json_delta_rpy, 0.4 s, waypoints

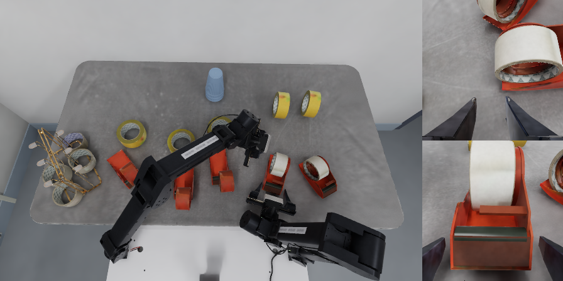R 210 -239 29, 89 -29 -36, -30 -95 2, 86. L 348 -204 109, 8 -74 -67, -88 27 -40, 26. Camera 0 1 907, 42 -1 -91, 1 -100 1

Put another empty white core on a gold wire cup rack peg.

{"right": {"position": {"x": -2.1, "y": -1.0, "z": -1.5}, "rotation": {"roll": -1.3, "pitch": -4.2, "yaw": 0.2}, "grip": 1.00}, "left": {"position": {"x": -6.8, "y": -8.7, "z": -13.8}, "rotation": {"roll": 0.5, "pitch": 0.0, "yaw": 0.3}}}
